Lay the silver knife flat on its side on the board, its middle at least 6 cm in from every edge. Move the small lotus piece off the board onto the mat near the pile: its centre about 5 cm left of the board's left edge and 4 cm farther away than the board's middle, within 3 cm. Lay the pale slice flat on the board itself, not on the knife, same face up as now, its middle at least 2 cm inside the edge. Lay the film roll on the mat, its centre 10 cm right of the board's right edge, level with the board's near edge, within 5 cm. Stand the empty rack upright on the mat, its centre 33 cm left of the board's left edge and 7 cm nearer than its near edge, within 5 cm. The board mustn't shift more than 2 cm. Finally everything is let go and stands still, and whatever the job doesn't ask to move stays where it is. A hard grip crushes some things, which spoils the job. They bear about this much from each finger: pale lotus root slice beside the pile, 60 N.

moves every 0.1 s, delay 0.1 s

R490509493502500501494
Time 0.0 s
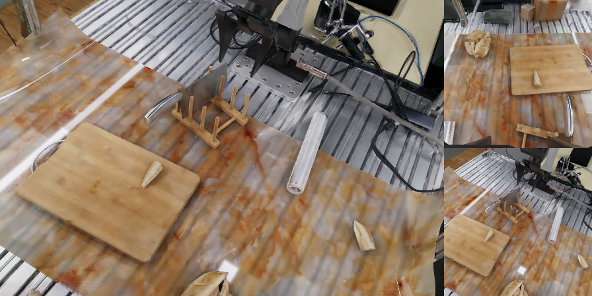C553 R525638405462564433413500549073

R480518487503499502494
R472527481505499503500
R467535478506498504496
R467537477507498504494
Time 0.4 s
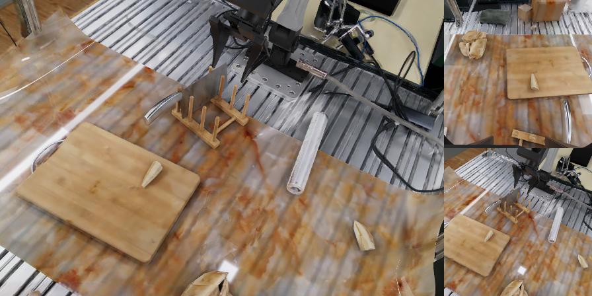C553 R517644400460565435413496549060

R468536478506497504500
R468537479506497504500
R468537480506497504500
R469536479505497505500
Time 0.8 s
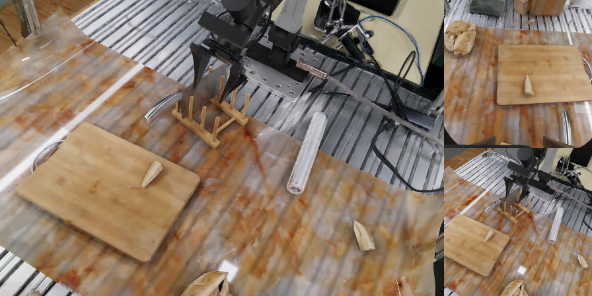C553 R509653394459567439413490548062

R470536479505497505500
R470535479504498505500
R470532480504498505500
R476524486503499504500
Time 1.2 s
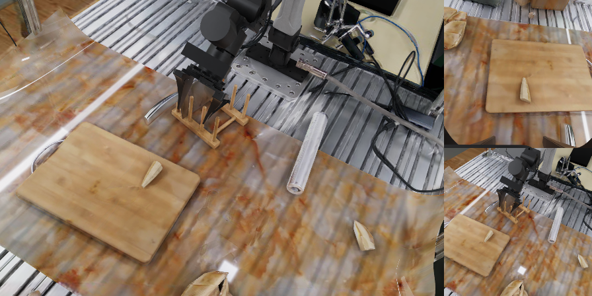C553 R501665388459569441412485544062

R479521488503499503500
R481520491502500503500
R481521491503500503500
R484523494504500502500
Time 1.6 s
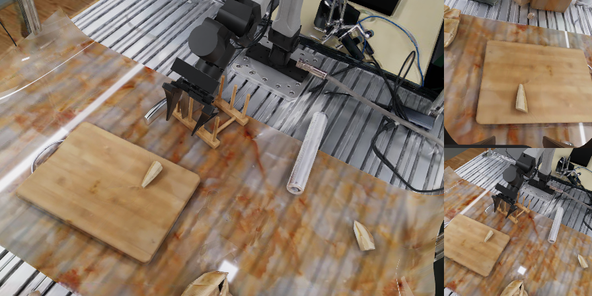C553 R497669384458568440411483543062

R486522496504500501500
R487518498504500502500
R488517499503501501500
R488517499503501501500
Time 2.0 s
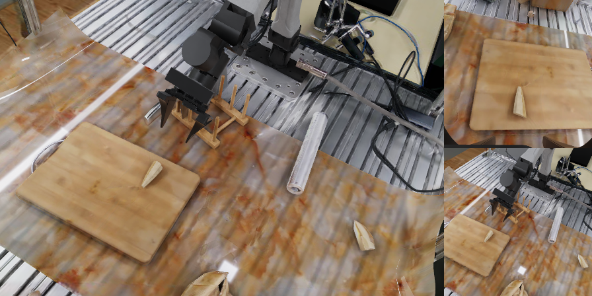C553 R495671383458568441411482542062

R489518499504501501500
R489519499504501501500
R491517501504501501500
R492515502504501500500
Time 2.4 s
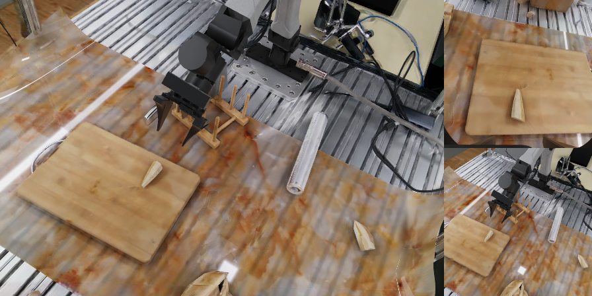C553 R493673381457568441411481542062

R493513503504501500500
R494513503504501500500
R495515504504501500500
R495516505504502499500
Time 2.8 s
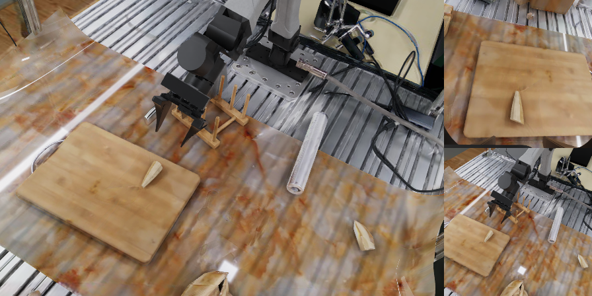C553 R492673381457568441411480542062

R496514505504502499500
R497509504
R499502502
hold
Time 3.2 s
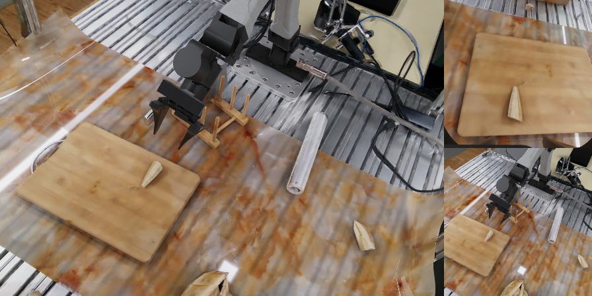C553 R491676382456570443412479543062

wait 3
R502501501
R502501501
R495509491
R489518481
R487521479
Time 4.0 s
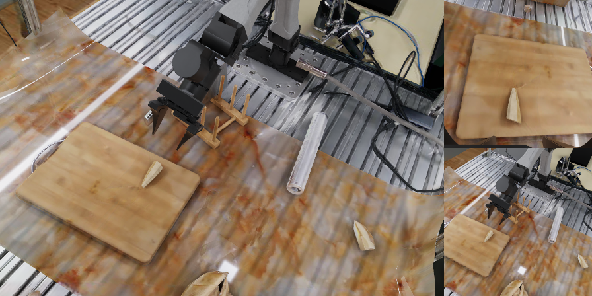C553 R489677380456570443412479543062

R489524481
R491520483
R490513482497499502500
R491508484497499502500
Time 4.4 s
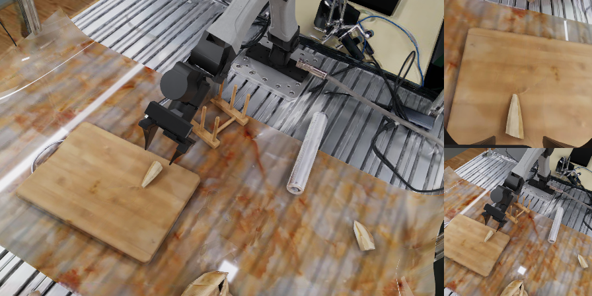C553 R486686376458573446412480542062

R493507486497499502495
R494506488497499502495
R496507490497499502500
R497508491497499502500
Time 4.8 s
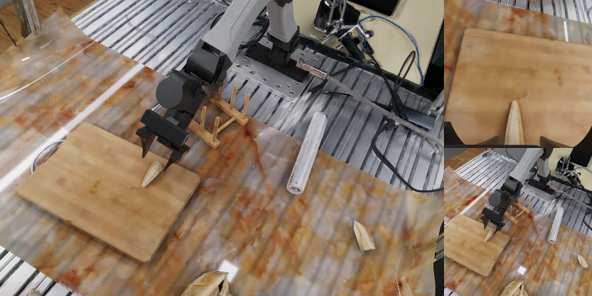C553 R485688374457572445412480542056

R497508492497499502500
R497509492498499502496
R498510493
R499509494
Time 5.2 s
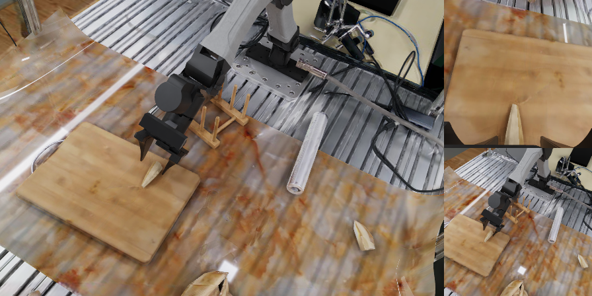C553 R484690373457571445412479542049

R499506495
R499502495
R499501495
R499501495
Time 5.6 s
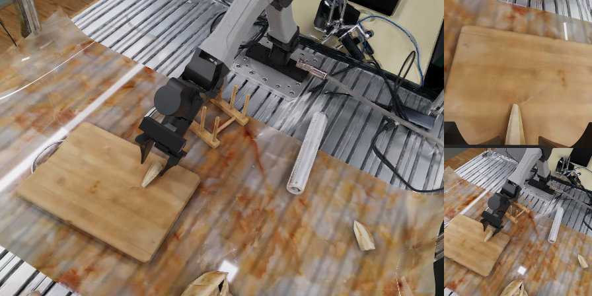C553 R484691372457571445412479542050

R499501496
R500502497
R500503498
R501503500
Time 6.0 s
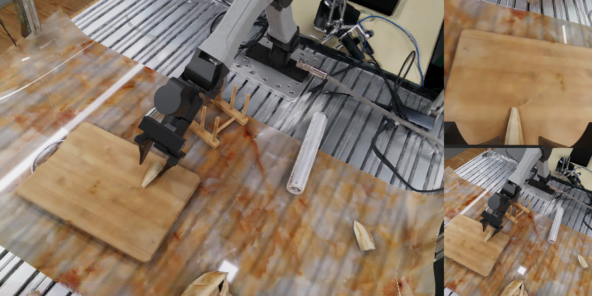C553 R483691371456570443412479542050

R501503501
R502503502
R502502502
R502503502
R501503502
R501503502
R502502502
R502502502500500499461
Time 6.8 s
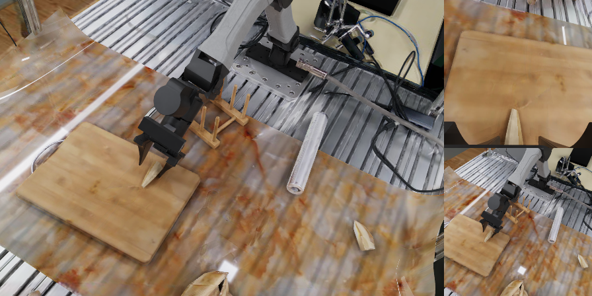C553 R483691371456570443412478542050

R501502502500500499461
R501501501500500499474
R501500500500500499494
R502500500500500499495
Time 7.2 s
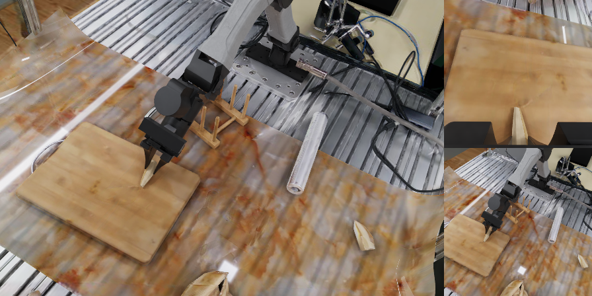C553 R483692371456570443412478542018

R501500500500500499495
R501500500500500499504
R501485500
R502470500
R502471500
R501472499
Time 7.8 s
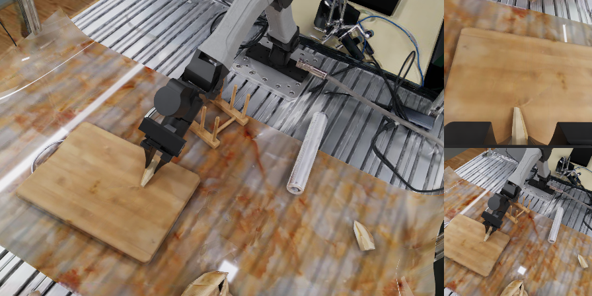C553 R484691372457572445411479542018

R499472498
R498472497497500502500
R498472496497500502500
R498473495496500502500
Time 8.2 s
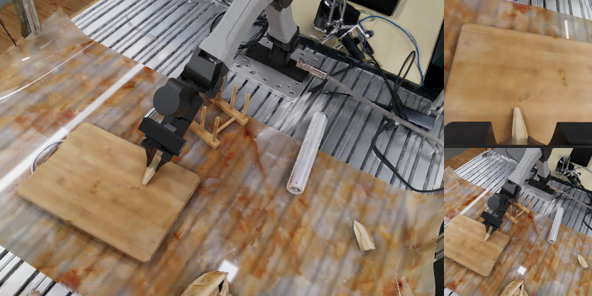C553 R484690373458573446411479541018

R497477495496500502500
R498487496497500502500
R499497499
R500505501
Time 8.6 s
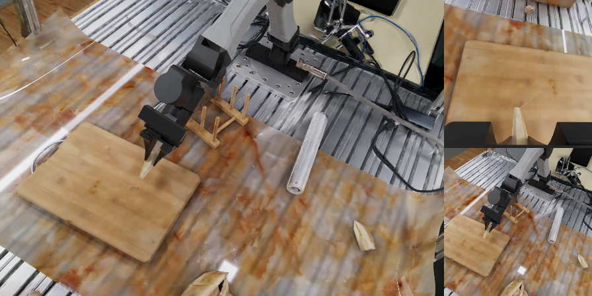C553 R483683371456570443412478542018

R500506501
R501506500
R501506500
R500506501
R500506501
R500506501
R501506500
R501506500
R508501488501498499500
R514496475501496499500
R519493466500495499500
R524493460501494499500
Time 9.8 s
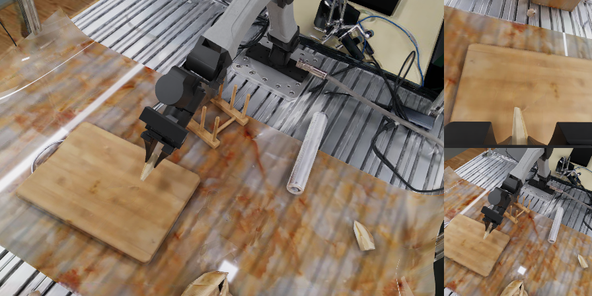C553 R486680364458568440410478538018

R525496462502495498500
R522501467504496498500
R522509469504497498500
R522514470505497498500
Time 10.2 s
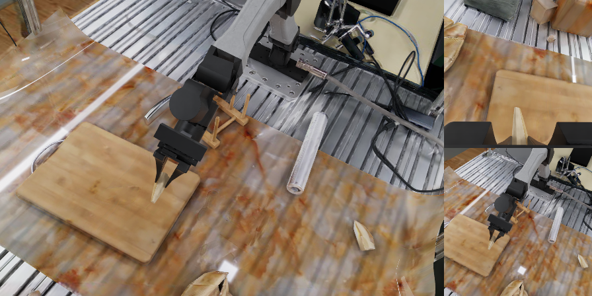C553 R492677351462566436408478532018

R521518471505497498500
R522521470505497498500
R521523471505497498500
R519523473505497499500
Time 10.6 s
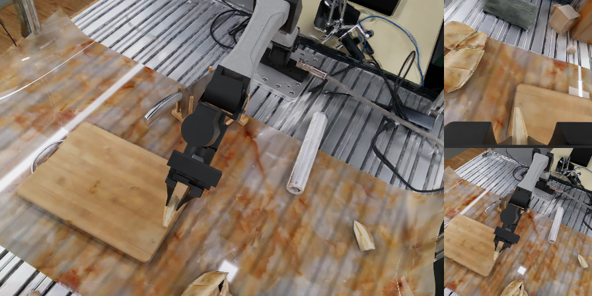C553 R499680339466567434406479526018

R516526479505498499500
R512527486505500499500
R508526491504501499500
R506523494504501499500
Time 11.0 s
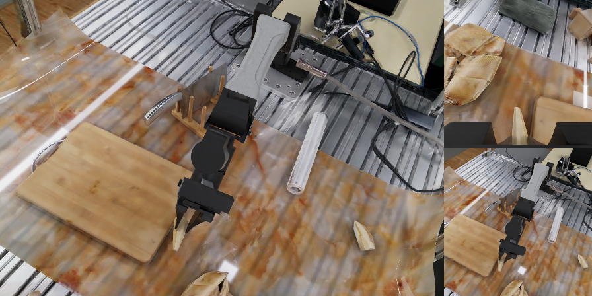C553 R504686332470568433405479522018

R503517497503502499500
R502514497502502500500
R502513498
R502514497
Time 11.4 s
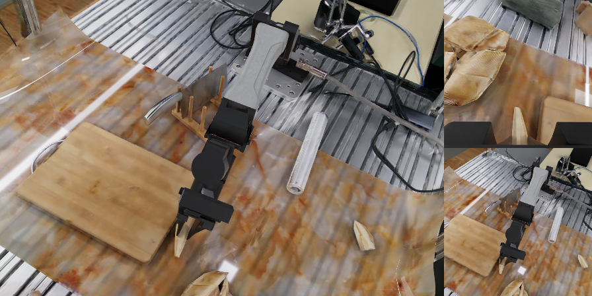C553 R504689331470569434405479522018

R502517497
R502516497
R501515496
R501515496
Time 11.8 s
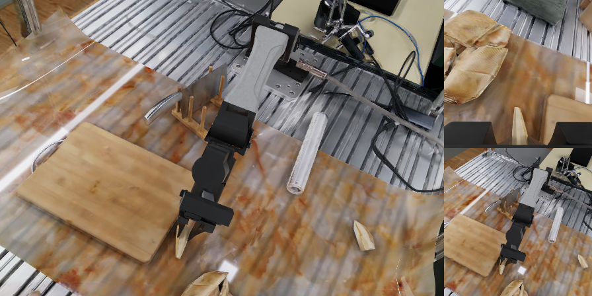C553 R505692332470570435405479521018

R500513496
R500512497
R501512498
R501512498
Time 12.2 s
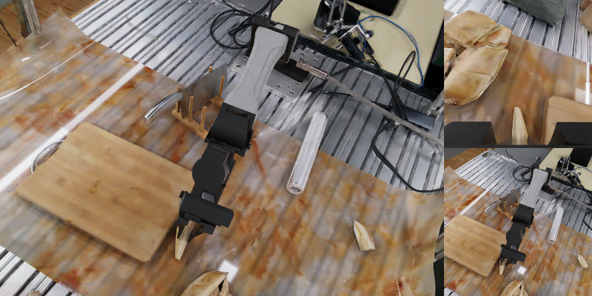C553 R505692331470569435405479522018

R501513498
R501513499
R501512499
R501507499
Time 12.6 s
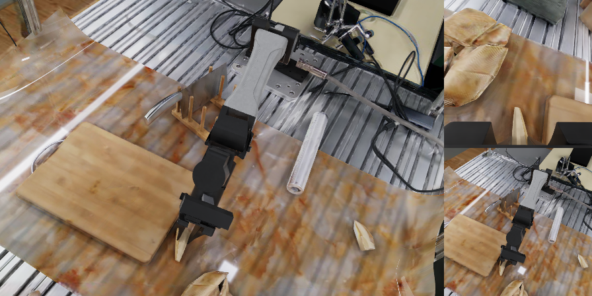C553 R505695331469570436405479522018

hold
hold
hold
hold
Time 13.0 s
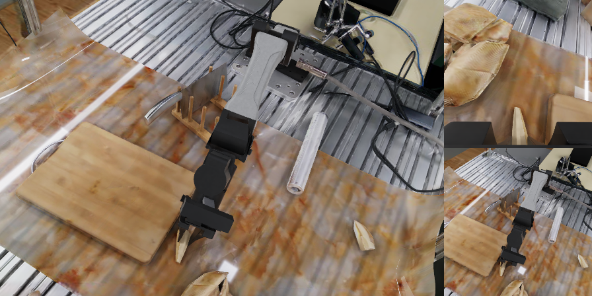C553 R505695331469570436405479523018

R500499500500500500528
R499499500500500500528
R500499500500500500520
hold
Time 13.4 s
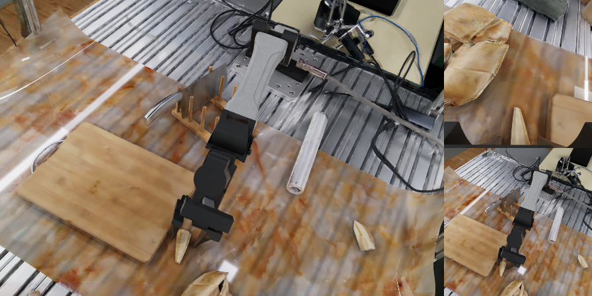C553 R505696331469570436405479523047

hold
R500498499
R501480502
R502461505
R502446515501501499500
R501434525501502497500
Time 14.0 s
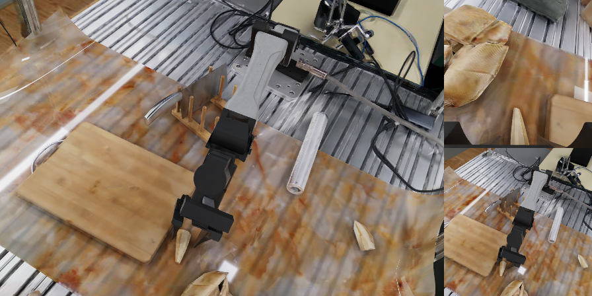C553 R505693331469571436405479523047

R498435538501503496500
R495437544500504494500
R491450552501505493500
R491470542502504493500
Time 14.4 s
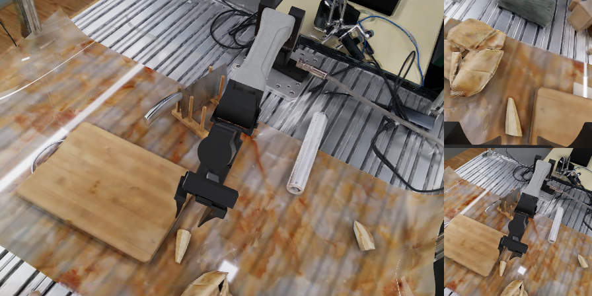C553 R503676341467571438406481528047

R495482544504504491504
R500485546505503490500
R503481553505503489500
R503475542502502491500
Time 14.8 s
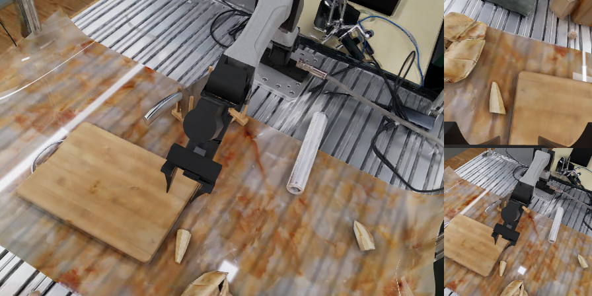C553 R500677353469577444406486532049

R499469541500502492500
R499468543500502491500
R501472551502503490500
R503477542502502491500
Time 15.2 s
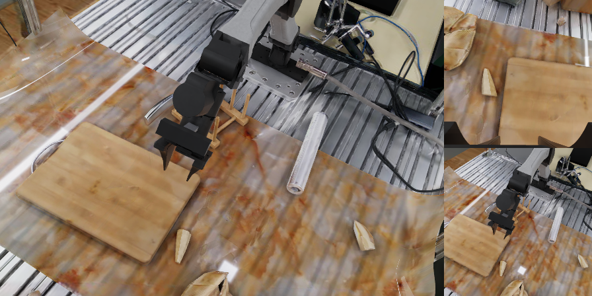C553 R497670363470578446408490537049

R504478544502502491505
R506479545502502490505
R506478553503503488500
R506479544502502490500
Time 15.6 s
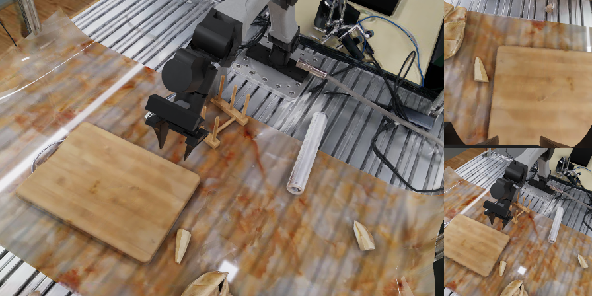C553 R494667373472581449409495541054

R506478545502503491500
R509480547502502490500
R510480553503503488500
R510482544502502490500
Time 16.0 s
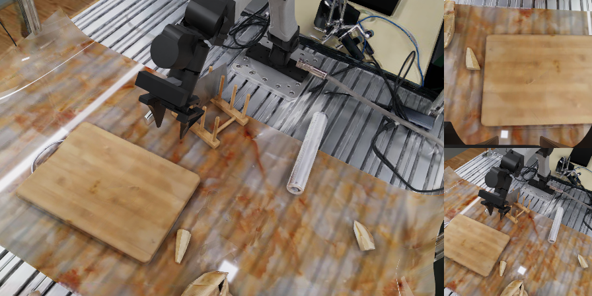C553 R493664383475584452411499545054

R510482546501502490500
R514484548501502490500
R515484553502502488500
R513484544501501491500
